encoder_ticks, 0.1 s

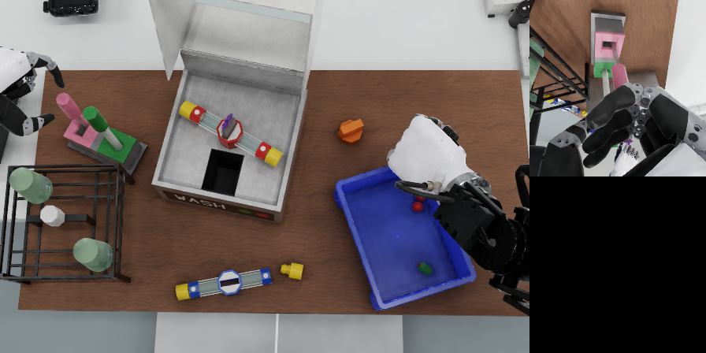R joints 67 -50 0 113 -121 34 -20, 393 -195 148, 2 -12 -99, 66 75 -8, 54, tips -57 104 188, -61 178 204, -63 120 151, -83 124 141, -103 129 132. L joints -60 54 -3 -60 73 -4 -28, 475 323 200, -7 -66 -75, 96 -24 12, 39, tips 36 109 188, 38 183 198, 43 127 147, 64 131 139, 85 135 132. Camera 159 4 976, 26 3 -96, 2 -100 -3
2816,1481,2053,3328,669,2431,1819,54,-57,104,188,-61,178,204,-63,120,151,-83,124,141,-103,129,132,1371,2663,2012,1370,2879,1999,1731,39,36,109,188,38,183,198,43,127,147,64,131,139,85,135,132

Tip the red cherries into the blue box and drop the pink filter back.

2798,1459,2090,3313,741,2386,1831,9,-57,104,188,-61,179,204,-63,120,151,-83,124,141,-103,129,132,1316,2723,2007,1249,2894,1966,1809,49,36,108,188,38,184,198,43,127,147,64,131,139,85,135,132
